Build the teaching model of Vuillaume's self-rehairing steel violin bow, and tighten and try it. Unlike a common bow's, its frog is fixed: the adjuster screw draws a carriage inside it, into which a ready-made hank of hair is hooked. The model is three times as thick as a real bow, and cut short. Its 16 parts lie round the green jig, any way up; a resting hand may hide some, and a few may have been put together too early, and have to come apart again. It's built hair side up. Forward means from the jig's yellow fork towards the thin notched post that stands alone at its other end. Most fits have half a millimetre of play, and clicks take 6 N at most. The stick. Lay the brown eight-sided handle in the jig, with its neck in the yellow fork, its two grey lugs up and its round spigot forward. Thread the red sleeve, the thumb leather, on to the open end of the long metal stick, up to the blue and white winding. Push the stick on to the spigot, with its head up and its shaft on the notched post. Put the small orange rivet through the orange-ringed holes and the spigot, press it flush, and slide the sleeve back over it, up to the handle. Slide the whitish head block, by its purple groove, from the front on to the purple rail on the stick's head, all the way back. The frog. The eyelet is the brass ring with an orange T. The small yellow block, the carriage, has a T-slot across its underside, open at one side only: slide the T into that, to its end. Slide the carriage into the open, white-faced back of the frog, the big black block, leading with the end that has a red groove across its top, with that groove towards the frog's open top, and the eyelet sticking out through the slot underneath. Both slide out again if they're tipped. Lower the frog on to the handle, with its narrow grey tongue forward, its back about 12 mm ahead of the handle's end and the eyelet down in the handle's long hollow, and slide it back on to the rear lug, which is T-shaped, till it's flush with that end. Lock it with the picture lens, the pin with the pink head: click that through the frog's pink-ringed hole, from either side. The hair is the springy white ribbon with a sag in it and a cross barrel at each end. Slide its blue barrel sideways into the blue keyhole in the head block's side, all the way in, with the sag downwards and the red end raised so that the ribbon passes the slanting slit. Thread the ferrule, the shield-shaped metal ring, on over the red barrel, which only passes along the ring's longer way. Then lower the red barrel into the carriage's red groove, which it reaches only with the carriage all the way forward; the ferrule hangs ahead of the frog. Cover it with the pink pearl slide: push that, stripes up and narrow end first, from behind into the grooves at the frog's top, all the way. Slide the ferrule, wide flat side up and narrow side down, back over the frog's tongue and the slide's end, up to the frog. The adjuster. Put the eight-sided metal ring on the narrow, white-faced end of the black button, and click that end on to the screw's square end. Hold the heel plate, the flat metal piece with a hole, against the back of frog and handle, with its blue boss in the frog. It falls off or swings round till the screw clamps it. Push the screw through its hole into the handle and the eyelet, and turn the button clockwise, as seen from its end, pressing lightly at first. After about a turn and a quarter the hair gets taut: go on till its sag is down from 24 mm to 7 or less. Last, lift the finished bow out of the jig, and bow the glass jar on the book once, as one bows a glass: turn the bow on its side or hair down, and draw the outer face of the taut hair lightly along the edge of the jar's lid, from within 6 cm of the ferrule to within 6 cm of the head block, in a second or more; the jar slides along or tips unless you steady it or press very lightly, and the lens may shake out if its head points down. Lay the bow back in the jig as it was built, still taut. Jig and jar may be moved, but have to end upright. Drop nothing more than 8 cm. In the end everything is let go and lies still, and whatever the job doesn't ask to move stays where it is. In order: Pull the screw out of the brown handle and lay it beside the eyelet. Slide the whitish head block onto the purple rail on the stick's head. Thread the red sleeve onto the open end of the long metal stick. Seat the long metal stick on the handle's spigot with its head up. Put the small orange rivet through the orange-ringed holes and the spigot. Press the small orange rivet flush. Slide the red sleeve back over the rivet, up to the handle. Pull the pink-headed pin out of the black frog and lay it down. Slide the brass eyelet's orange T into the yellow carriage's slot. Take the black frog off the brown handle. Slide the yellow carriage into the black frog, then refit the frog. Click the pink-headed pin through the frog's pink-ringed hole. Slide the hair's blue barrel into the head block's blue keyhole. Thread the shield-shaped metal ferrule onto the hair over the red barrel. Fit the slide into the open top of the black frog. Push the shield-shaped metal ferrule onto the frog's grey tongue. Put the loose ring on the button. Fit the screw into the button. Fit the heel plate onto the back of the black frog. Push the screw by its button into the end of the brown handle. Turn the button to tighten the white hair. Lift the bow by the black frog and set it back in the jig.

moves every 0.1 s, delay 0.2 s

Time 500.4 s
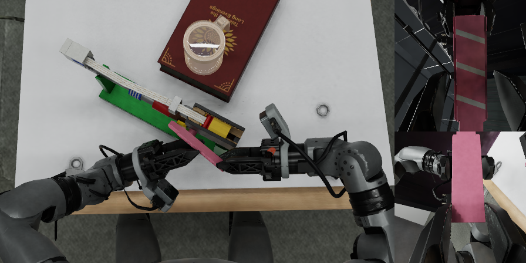C579 R509685273402521499518586548031e569671238 L503684279592467524518586548046e435666251

L506495503
L504496503
L502496502
L501497502500500500460
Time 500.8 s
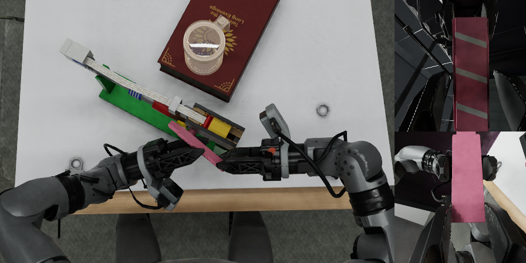C579 R509685273402521499518586548031e569671238 L504683280592468524518586548046e436666251

L501497502500500500460
L500498502500500500469
L500498501500500500470
L500498501500499500470
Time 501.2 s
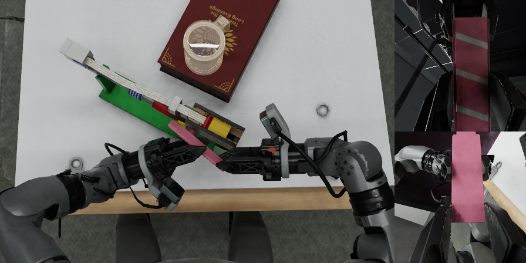C579 R509685274402521499518586548031e569671238 L505683280592468524518586548031e436666251

L500498501500499500470
L500498501
L500498501
L500498501
L500498501
L500498501
